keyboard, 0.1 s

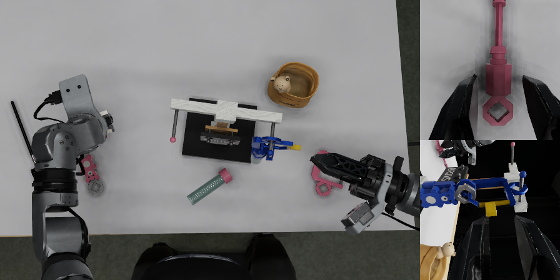R 168 838 125, -94 -2 35, 3 -100 2, 22. L -215 1010 221, -9 94 33, 95 -2 32, 40. Camera 1028, 0 98 18, 100 0 0

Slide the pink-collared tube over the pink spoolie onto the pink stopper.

L> x4
